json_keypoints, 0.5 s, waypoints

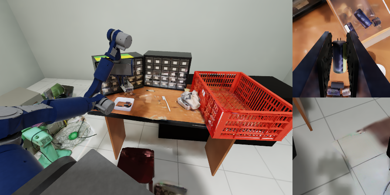R 567 -391 -266, 74 0 -68, -1 -100 -1, 86. L 603 540 128, 28 22 -94, 53 -85 -4, 12. Base. Head 33 34. Camera 101 28 487, 70 46 -55, 55 -84 0
{"right": {"points": [478.9, -391.1, -184.5, 567.9, -338.1, -264.9, 566.7, -444.1, -266.2]}, "left": {"points": [570.0, 513.2, 240.5, 612.0, 525.8, 127.6, 594.7, 553.3, 128.9]}, "base": [0.0, 0.0, 0.000], "head": [0.571, 0.592]}

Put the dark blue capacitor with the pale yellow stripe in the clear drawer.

{"right": {"points": [478.8, -391.2, -184.6, 567.8, -338.2, -265.1, 566.5, -444.2, -266.4]}, "left": {"points": [590.7, 512.2, 240.3, 632.6, 536.2, 129.7, 615.6, 555.3, 130.4]}, "head": [0.570, 0.592]}
